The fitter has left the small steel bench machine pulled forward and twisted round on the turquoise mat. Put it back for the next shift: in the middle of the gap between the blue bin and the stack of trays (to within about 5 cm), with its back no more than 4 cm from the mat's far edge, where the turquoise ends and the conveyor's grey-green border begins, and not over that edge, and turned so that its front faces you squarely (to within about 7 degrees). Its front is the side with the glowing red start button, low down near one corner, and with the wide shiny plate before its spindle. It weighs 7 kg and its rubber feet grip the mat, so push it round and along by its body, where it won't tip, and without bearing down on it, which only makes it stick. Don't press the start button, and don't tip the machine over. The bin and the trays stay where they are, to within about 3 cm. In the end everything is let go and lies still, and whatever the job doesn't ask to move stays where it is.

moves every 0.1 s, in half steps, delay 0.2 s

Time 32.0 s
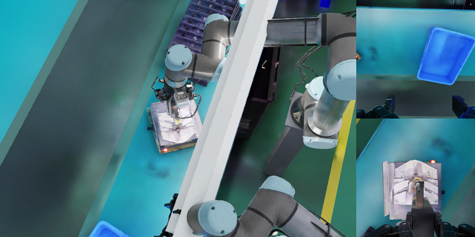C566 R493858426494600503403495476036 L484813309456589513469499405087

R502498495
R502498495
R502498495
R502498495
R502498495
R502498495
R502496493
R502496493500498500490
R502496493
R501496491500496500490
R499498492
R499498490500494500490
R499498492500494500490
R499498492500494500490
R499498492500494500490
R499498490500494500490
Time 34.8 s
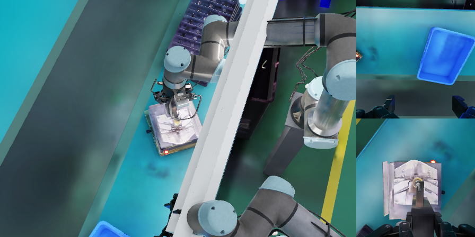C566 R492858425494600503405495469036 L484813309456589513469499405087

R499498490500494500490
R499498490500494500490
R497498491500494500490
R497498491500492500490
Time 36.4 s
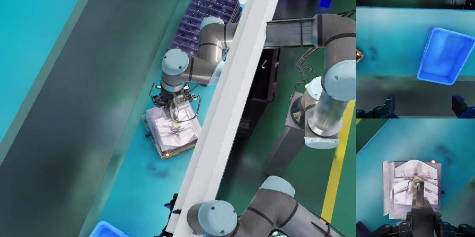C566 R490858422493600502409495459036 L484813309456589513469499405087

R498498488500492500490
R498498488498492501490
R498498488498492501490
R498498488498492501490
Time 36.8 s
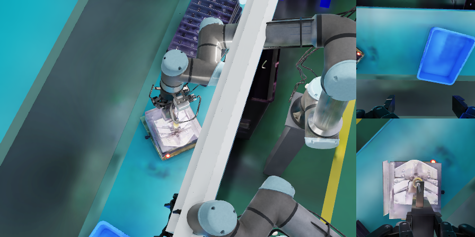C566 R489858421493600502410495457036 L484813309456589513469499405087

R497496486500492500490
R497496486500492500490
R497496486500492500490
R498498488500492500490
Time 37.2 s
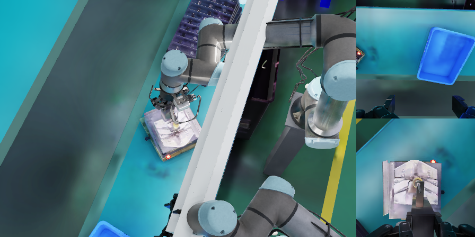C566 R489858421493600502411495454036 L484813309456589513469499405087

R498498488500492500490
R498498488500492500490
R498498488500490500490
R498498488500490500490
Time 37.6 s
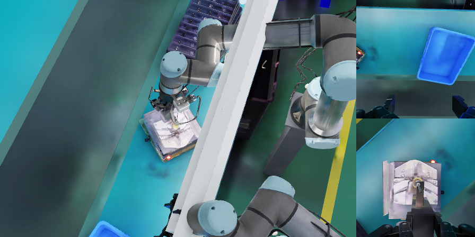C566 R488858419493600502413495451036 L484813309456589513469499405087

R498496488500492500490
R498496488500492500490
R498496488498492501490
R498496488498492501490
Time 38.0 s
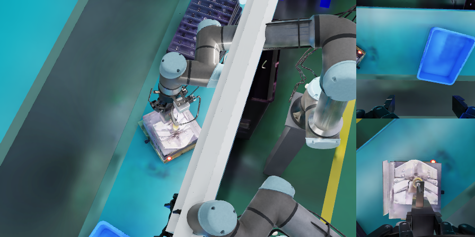C566 R488858419493600502414495449036 L484813309456589513469499405087

R498496488498492501490
R498496488500492500490
R498496488500492500490
R498496488500492500490
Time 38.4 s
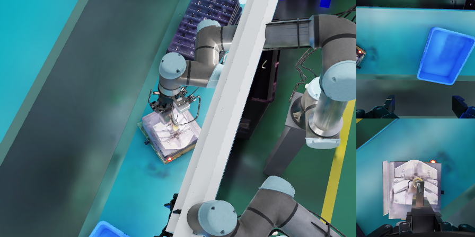C566 R487858418493600501416495446036 L484813309456589513469499405087

R498496488500492500490
R498496488500492500490
R500496487500492500490
R500496487500492500490
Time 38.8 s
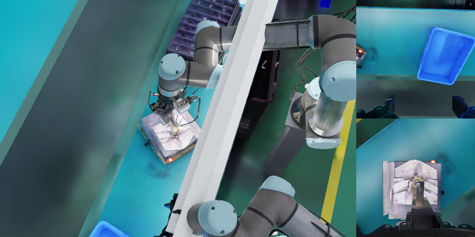C566 R487858417493600501417495444036 L484813309456589513469499405087

R500496487500492500490
R500496487500492500490
R498498488500492500490
R499498490500492500490
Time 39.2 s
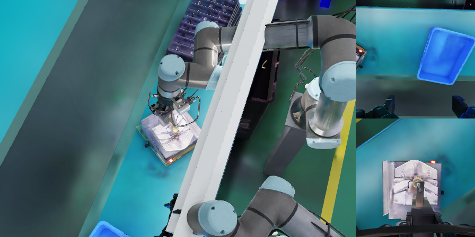C566 R487858416493600501419495442036 L484813309456589513469499405087

R499498490500492500490
R500496489500492500490
R500496487500492500490
R500496487498492501490
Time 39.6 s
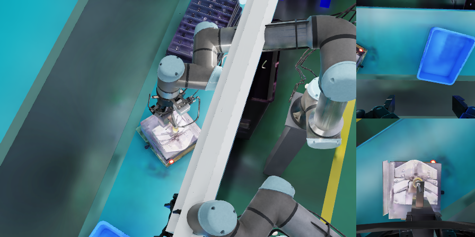C566 R486858415493600501421495439036 L484813309456589513469499405087

R500496487498492501490
R500496487498492501490
R500496487500492500490
R498498488500492500490
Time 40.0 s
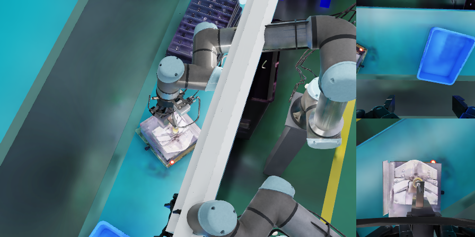C566 R486858414493600500422495437036 L484813309456589513469499405087

R498498488500492500490
R499496490500492500490
R500496489500492500490
R500496489500490500490
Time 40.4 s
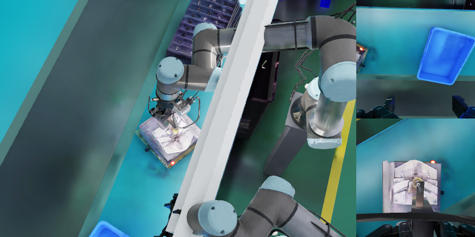C566 R486858413493600500424495435036 L484813309456589513469499405087

R500496489500492500490
R500496489500492500490
R501496491
R502496493
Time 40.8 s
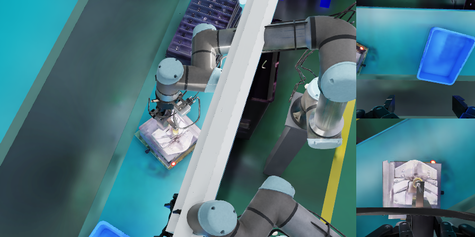C566 R486858412493600500427495432036 L484813309456589513469499405087

R502496495
R501496496
R501496497
R501496497
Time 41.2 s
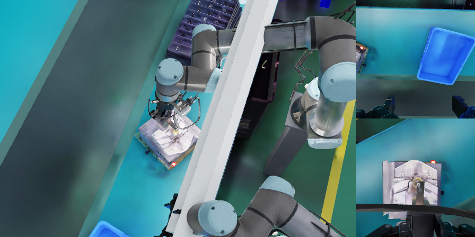C566 R485858412493600500428495431036 L484813309456589513469499405087

R501496497
R501496497
R501496497
R501496497
R503496497
R503496497
R503496497
R502496495
R502496495
R502496495500498500490
R502496493
R502496493500496500490
R501496491
R501498491500494500490
R499498492500494500490
R501498491500492500490
R501496491500492500490
R501496491500492500490
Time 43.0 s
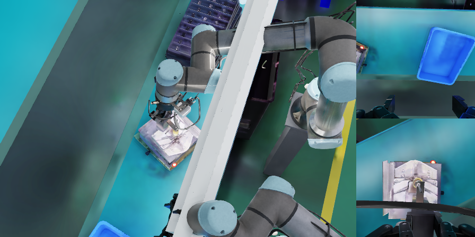C566 R485858411493600500429495430036 L484813309456589513469499405087

R501496491500492500490
R500496489500492500490
R500496489500492500490
R500496489500492500490
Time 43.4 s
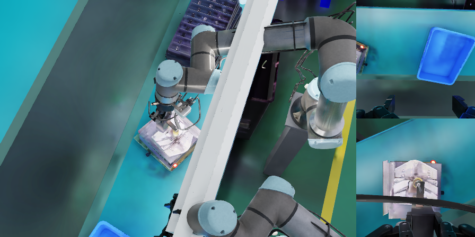C566 R485858410493600499431495428036 L484813309456589513469499405087

R500496489500492500490
R500496489500492500490
R500496489500492500490
R500496489500492500490
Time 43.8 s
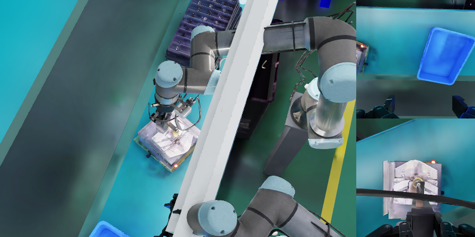C566 R485858409493600499434495425036 L484813309456589513469499405087

R500496489500492500490
R500496489500492500490
R500496489500494500490
R500496489500494500490
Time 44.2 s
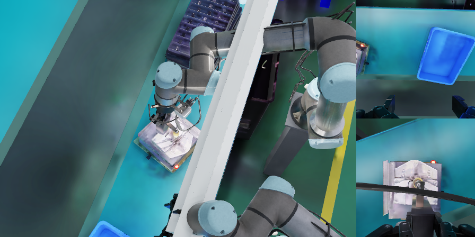C566 R485858408494600499436495424036 L484813309456589513469499405087

R500496489500492500490
R500496489500492500490
R500496489500492500490
R500496489501492502490
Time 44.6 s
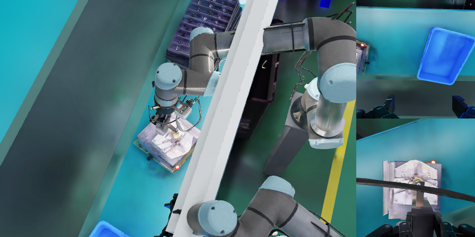C566 R485859408494600499438495422036 L484813309456589513469499405087

R500496489501492502490
R500496489501492502490
R501496491500492500490
R501496491500492500490
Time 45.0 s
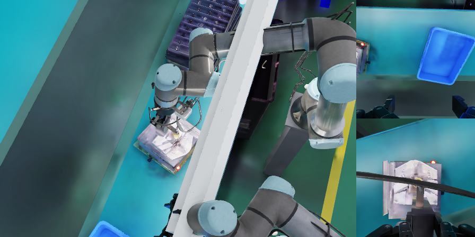C566 R485859406494600499440495420036 L484813309456589513469499405087

R501496491500492500490
R501496491500492500490
R501496491500494500490
R502496493
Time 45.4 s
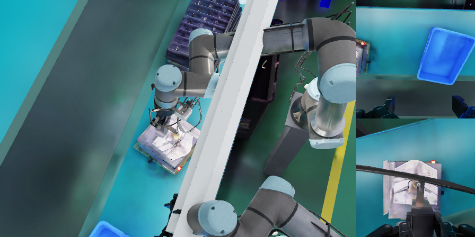C566 R485859406494600498443495418036 L484813309456589513469499405087

R502496495
R502496495
R503496497
R503496497
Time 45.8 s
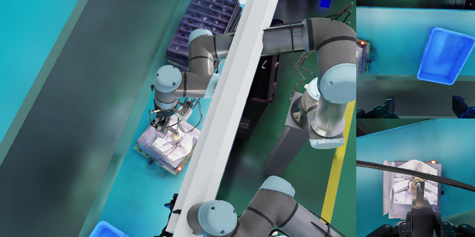C566 R485859405494600498444495417036 L484813309456589513469499405087

R501496497
R501496497
R501496497
R501496497
R501496497
R501496497
R501496497
R503496497
R501496496
R500498494
R499498492502498499490
R497498492
R497500492
R497500492504500499490
R500498494
R500498494
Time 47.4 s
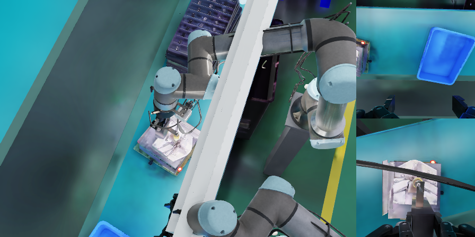C566 R484859404494600499445496417036 L484813309456589513469499405087

R500498494503500497490
R500498494
R500500494
R498500494
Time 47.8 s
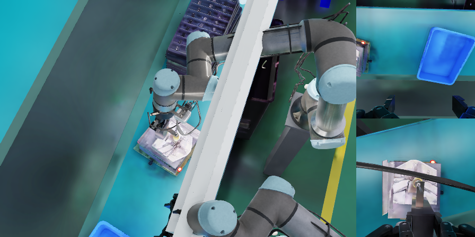C566 R484859404495600500444497417036 L484813309456589513469499405087

R501498496
R500498494504500499490
R500498494
R500500494
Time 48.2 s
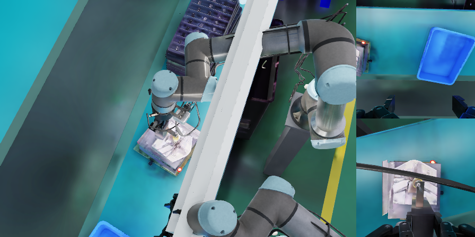C566 R483859403495600501444498417036 L484813309456589513469499405087

R498500494
R500500494
R500498494
R502498493
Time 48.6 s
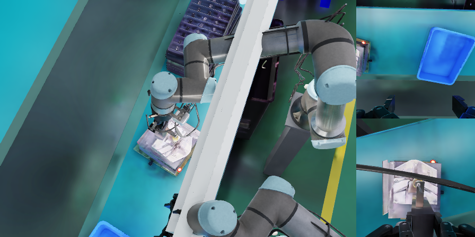C566 R483859403496600502444499417036 L484813309456589513469499405087

R502498493
R502498493
R502498493
R502498493
R502498493
R502498493
R502498493
R502498493
R502498493
R502498493
R501498491501498497490
R501498491
R500498489
R500496489
R500496487
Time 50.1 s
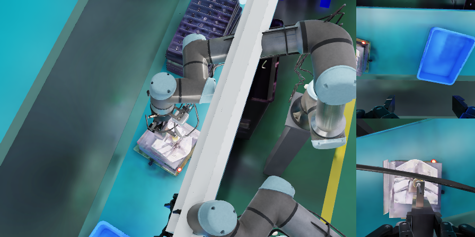C566 R483860403497600503444500417036 L484813309456589513469499405087

R499496485502500499490
R499496485
R499496485
R499496485
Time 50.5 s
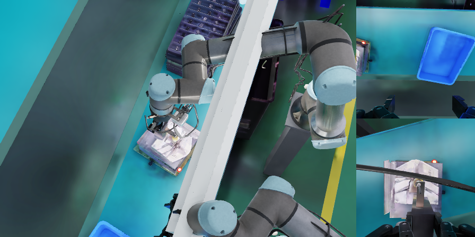C566 R483859403497600504444502417036 L484813309456589513469499405087

R497496486
R497496484502498499490
R497496484
R497496484
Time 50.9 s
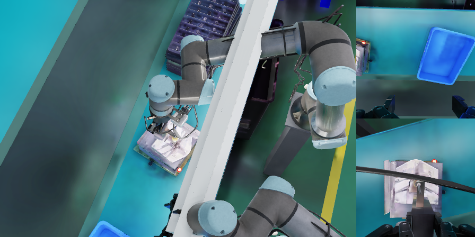C566 R482859403498600505444503417036 L484813309456589513469499405087

R499496484
R499496484501500497490
R499496484
R499494484
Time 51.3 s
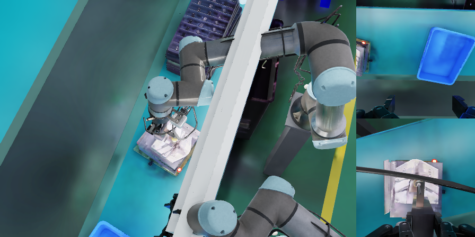C566 R482859402498600506444504417036 L484813309456589513469499405087

R499494484
R499494484502498499490
R499496484
R499496485
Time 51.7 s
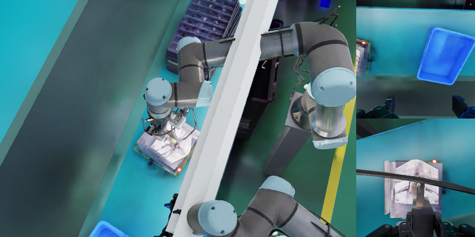C566 R482859402499600507444505418036 L484813309456589513469499405087

R499496485
R500496487
R500496489
R500498489
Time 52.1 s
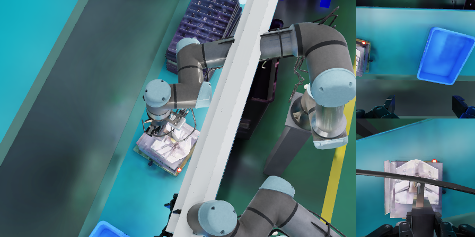C566 R481859401499600508444506417036 L484813309456589513469499405087

R500498489
R500498489
R500498489
R500498489
R500498489
R500498489
R500498489
R500498489
R500498489
R500498489
R498498488
R498498488498496501490
R497498486
R497496486498494501490
R497496486498494501490
R497496486498494501490
R497496486498494501490
R497496486
